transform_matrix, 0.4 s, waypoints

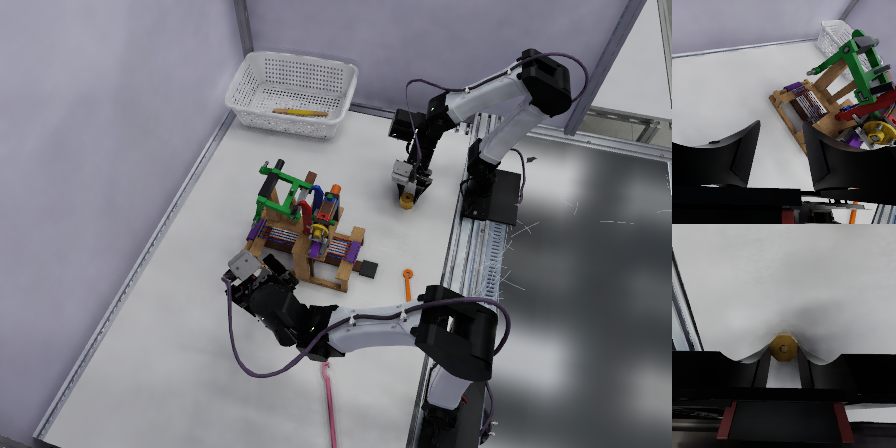R 177 -213 25, 12 63 -77, 98 -19 0, 35. L 420 187 181, 71 -66 -22, -58 -74 34, 60. Camera 126 621 1074, 16 -55 -82, -96 -28 -1
right matrix: 0.143 0.983 0.119 0.177 0.757 -0.186 0.627 -0.213 0.638 0.001 -0.770 0.025; gripper: 0.035
left matrix: 0.392 -0.581 0.713 0.420 0.113 -0.739 -0.664 0.187 0.913 0.341 -0.224 0.181; gripper: 0.060

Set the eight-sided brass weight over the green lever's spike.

right matrix: 0.143 0.983 0.116 0.177 0.757 -0.184 0.627 -0.218 0.637 -0.002 -0.771 0.048; gripper: 0.000
left matrix: 0.392 -0.581 0.713 0.420 0.113 -0.739 -0.665 0.187 0.913 0.341 -0.224 0.180
